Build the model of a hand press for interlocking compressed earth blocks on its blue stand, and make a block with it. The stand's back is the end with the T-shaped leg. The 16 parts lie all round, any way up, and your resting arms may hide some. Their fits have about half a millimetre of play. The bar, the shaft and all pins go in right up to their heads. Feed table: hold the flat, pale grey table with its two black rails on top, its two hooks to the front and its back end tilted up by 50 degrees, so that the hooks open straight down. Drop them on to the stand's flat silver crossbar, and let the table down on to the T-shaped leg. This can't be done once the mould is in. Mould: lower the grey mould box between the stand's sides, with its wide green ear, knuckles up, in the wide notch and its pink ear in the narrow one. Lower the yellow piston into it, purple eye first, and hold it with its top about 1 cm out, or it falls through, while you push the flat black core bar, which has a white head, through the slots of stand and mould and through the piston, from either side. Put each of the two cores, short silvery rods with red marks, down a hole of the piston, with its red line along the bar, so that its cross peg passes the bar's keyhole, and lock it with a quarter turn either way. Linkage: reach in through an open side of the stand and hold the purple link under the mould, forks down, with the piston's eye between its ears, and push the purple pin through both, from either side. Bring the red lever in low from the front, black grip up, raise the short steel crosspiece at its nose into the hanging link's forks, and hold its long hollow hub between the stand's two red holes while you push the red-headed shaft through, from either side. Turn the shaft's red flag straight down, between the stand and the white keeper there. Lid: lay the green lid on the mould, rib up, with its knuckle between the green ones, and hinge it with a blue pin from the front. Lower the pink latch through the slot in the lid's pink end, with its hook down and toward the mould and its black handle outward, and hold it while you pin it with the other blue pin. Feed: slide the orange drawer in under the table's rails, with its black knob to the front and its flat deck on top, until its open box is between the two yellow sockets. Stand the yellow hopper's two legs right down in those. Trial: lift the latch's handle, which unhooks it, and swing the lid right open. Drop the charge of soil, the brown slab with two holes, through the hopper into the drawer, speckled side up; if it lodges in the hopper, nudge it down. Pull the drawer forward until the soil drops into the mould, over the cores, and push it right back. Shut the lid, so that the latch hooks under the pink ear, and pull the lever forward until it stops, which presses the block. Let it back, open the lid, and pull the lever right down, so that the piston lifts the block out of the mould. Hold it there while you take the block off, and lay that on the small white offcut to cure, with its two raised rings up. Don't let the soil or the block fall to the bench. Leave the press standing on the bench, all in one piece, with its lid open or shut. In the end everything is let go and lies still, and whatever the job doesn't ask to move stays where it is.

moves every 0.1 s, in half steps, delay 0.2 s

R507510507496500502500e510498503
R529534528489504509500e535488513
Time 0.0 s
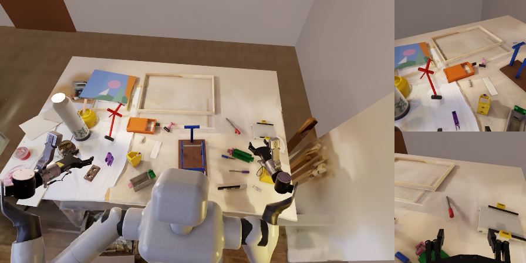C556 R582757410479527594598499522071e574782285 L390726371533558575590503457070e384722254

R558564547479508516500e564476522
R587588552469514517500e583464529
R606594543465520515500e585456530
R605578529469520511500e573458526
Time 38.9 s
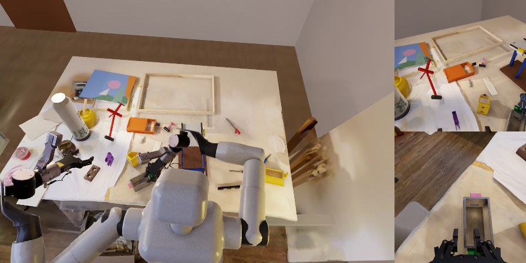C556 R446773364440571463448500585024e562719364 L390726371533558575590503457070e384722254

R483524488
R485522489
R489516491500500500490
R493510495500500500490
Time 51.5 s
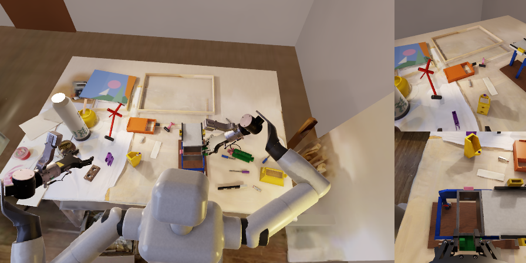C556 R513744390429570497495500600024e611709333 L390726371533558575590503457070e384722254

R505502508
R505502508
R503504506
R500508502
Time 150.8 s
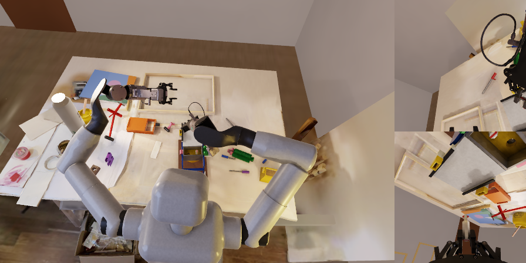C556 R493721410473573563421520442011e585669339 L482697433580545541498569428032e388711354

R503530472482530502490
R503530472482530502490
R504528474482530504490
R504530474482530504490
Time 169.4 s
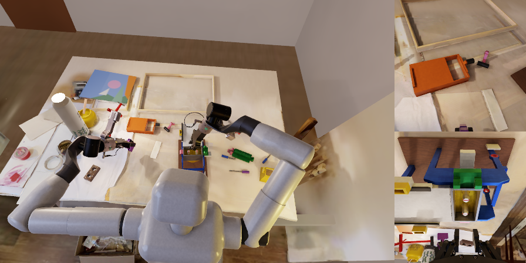C556 R498739391462592498505500400021e582669341 L426767415541571557588485455014e366713306

L671476486521570492490e522494592
L656482466520574500490e528480592
L635492443519576508490e534466587
L604506430518576516490e537456577
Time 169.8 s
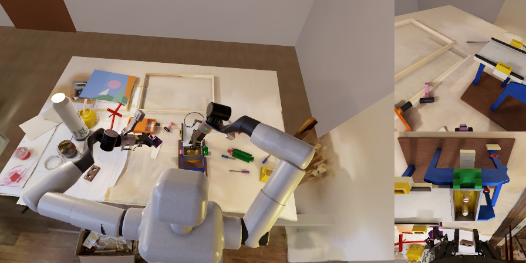C556 R498739391462592498505500400021e582669341 L460763415571559540556488418014e370714323

L567522422514576523490e540446569
L529532425511570529490e541440558
L496538434509562535490e540436547
L471536446507556537490e539438537
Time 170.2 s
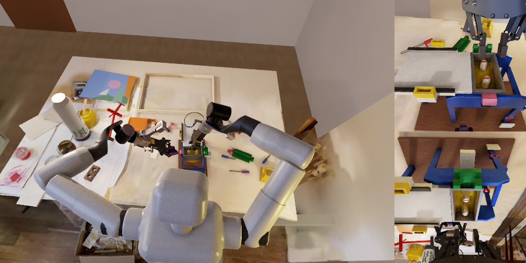C556 R498739391462592498505500400021e582669341 L478766400576565505505502400014e377706338

L454530460505548536490e537444527
L449522474505536532490e530452517
L456514484504524524490e523462510
L473506492501514516490e514476505
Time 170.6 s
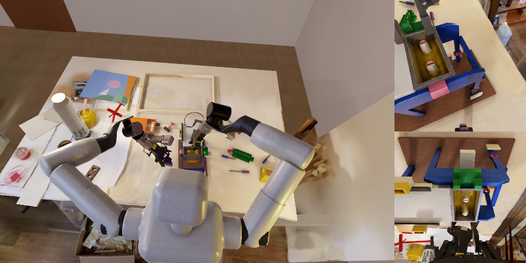C556 R498739391462592498505500400021e582669341 L472773389555582482467502406014e384695345

L488502499501506508490e509490505
hold
hold
hold
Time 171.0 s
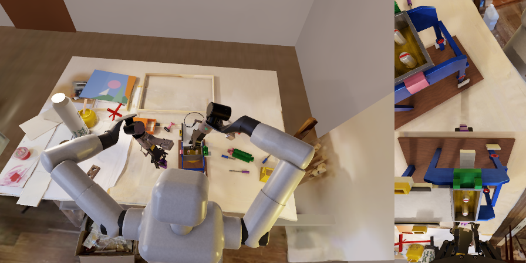C556 R498739391462592498505500400021e582669341 L467774387545587479458499409014e386691346

hold
L500502502
hold
L500506500
L500508500e494518501
L500510500e494520503
L502506500
L502506500
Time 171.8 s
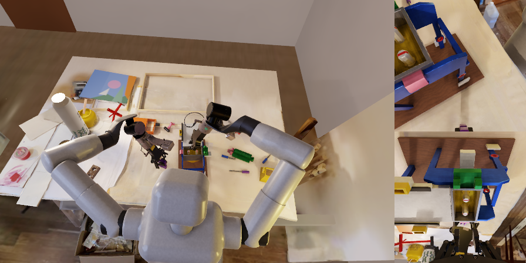C556 R498739391462592498505500400021e582669341 L467775387544587479458500409014e386692346

L500506500
L500506500
L500506500
L500508500
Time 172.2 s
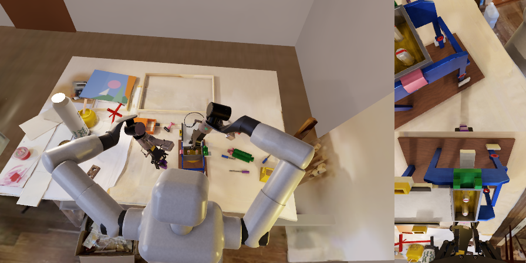C556 R498739391462592498505500400021e582669341 L467777387545587479458500409014e386693346

L500508500
L500508500
L500508500e496514500
L500510498e496514500
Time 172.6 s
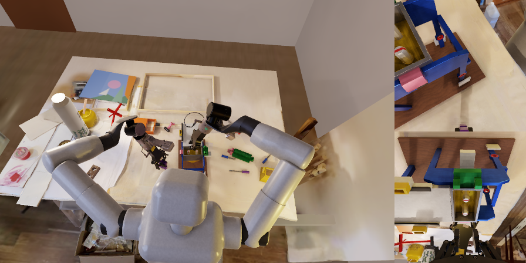C556 R498739391462592498505500400021e582669341 L467778387545587479458500409014e386694347

L502506498
L500506500
L500508500
L500508500
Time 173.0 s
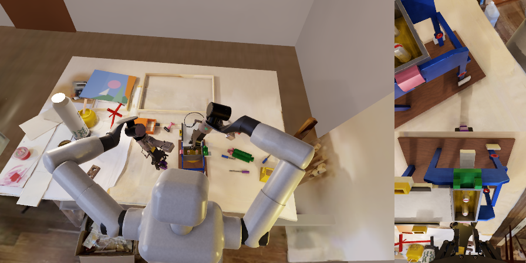C556 R498739391462592498505500400021e582669341 L467779387545587479458499409014e385696347

L500506500
L500506500
L500506500
L500504500
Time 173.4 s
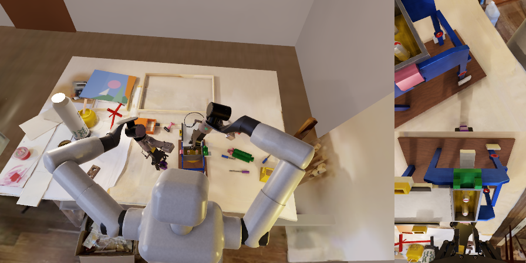C556 R498739391462592498505500400021e582669341 L467780387545587479458500409014e385696347

hold
hold
hold
L500500500
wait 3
L500500500500500500521
L500500500500500500521
L500500500500500500518
L500500500500500500505
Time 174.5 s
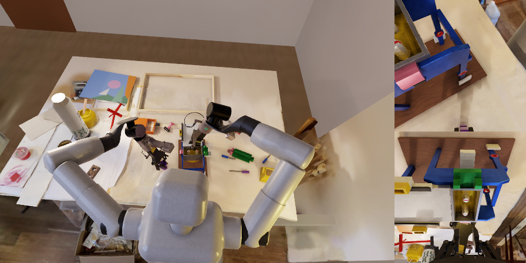C556 R498739391462592498505500400021e582669341 L467780387545587479458500409023e385696347

hold
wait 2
L498496500
L496494500
L490480505
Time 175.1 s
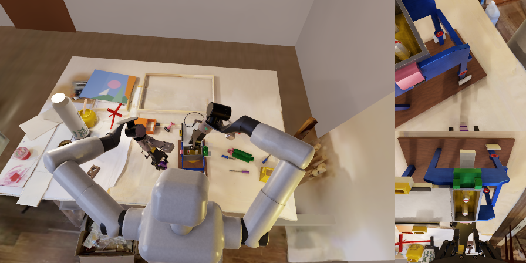C556 R498739391462592498505500400021e582669341 L467780387545587479458500409034e385696347

L485470509
L481458514
L479452514
L483458514
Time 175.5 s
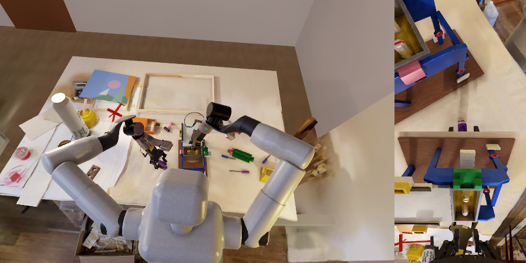C556 R498739391462592498505500400021e582669341 L465778388544587478458499409034e385695346

L489470511
L494484505
L498492504
L500496502
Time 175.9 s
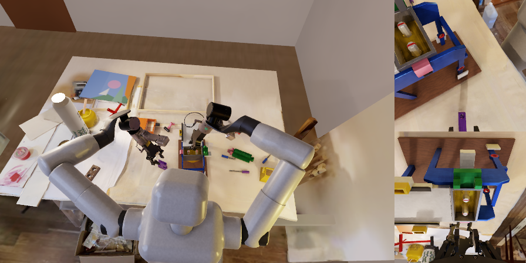C556 R498739391462592498505500400021e582669340 L461771390544587479458499409034e383694344

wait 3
R509490515505502506500e514504495
R530474541509510513500e537510485
R539468549511512515500e540512480
R525482530507508507500e523508488
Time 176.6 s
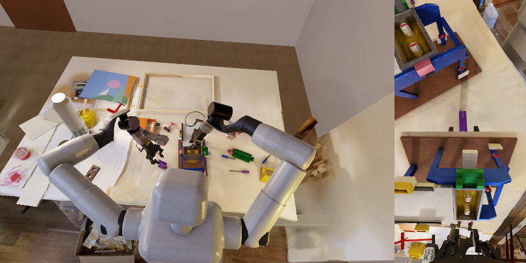C556 R500737393459591501504502400021e584669340 L461770390545587479458500409034e383694344

R507496507
hold
hold
hold
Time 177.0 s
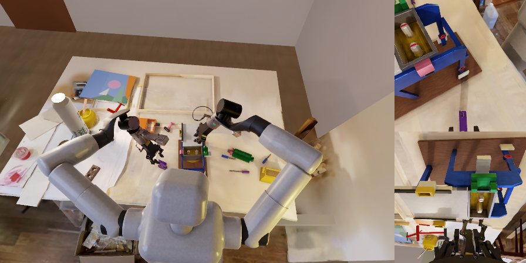C556 R504734398455589506499507400021e588671338 L461770390545587479458500409034e384693344

L506498497500502504500e507492505
L522494496503504514500e526470516
L539490490509506529500e553440529
L543490486516508543500e581414533
L531490485521508552500e602396523
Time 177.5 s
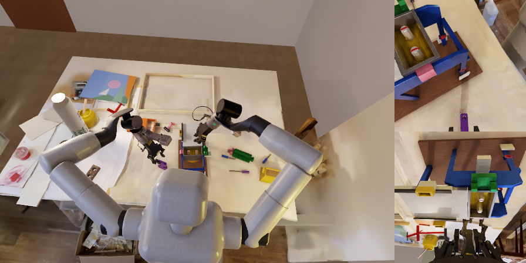C556 R504734398455589506499507400021e588671338 L463769390542589479458499409034e385692345

L507490491526506560500e615390510
L486488499532504561500e620396491
L470484505533500557500e610412478
L463482507528498548500e592434474
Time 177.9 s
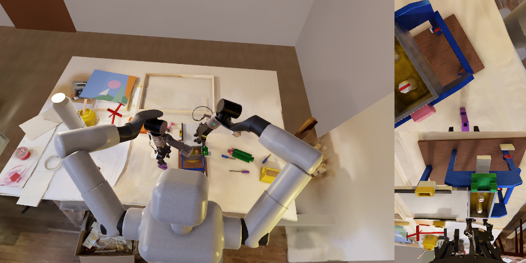C556 R504734398455589506499506400021e588671338 L468767388504600494456496410034e406671349

L470486507519498530500e560460478
L484494503509500513500e525482490
L494500501
L496502500
